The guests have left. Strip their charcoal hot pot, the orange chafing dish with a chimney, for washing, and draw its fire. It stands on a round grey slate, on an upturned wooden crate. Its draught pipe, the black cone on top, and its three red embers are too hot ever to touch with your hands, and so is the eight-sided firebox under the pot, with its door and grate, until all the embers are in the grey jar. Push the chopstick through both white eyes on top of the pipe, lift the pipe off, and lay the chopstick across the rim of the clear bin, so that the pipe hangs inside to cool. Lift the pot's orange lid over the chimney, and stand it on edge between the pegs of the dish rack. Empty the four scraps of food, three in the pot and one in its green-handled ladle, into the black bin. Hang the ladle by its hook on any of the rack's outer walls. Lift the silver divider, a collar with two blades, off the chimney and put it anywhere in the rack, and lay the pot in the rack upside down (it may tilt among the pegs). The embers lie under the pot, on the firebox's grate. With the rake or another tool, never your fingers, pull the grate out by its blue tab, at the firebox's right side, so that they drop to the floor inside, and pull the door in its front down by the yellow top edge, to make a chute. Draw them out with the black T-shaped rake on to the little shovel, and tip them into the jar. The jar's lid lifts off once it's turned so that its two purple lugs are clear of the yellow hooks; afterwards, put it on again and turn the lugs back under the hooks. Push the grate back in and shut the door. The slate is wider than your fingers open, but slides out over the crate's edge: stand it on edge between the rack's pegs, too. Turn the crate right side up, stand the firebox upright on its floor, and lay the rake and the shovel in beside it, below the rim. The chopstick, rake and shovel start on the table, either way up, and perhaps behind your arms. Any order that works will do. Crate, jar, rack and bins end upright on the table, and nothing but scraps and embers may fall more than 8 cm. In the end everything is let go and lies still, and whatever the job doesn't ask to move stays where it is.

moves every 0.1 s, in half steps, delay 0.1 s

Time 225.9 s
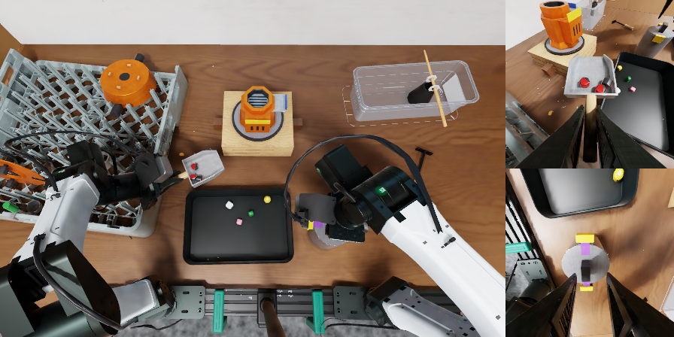C570 R542666276499600502511498599039 L455669301576555534541500409014

R515528483493502496500
R512530484493502496500
R512534484493502496500
R512534484493502496500
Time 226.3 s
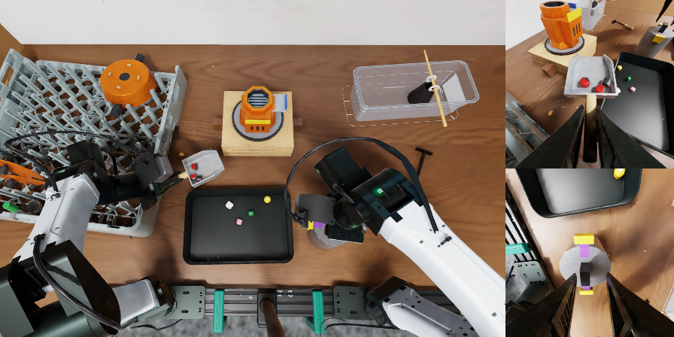C570 R542668276499600502512498599039 L455669301576555534541500409014

R513530482493502496500
R513524482491502495500
R513520482491502495500
R512518484493502496500
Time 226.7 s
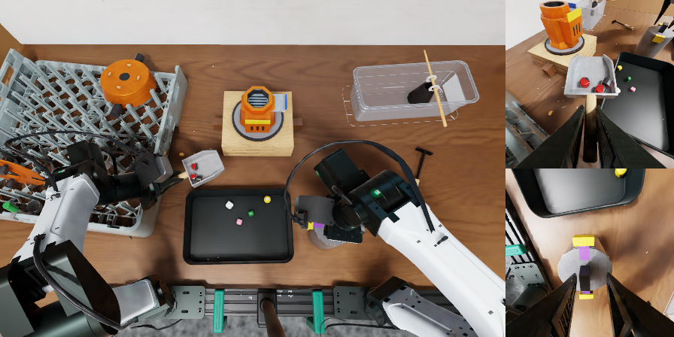C570 R542670276499600503512498599039 L455669301576555534541500409014

R512518484493502496500
R512518484493502496500
R510514487495502497500
R507508492
R503504495
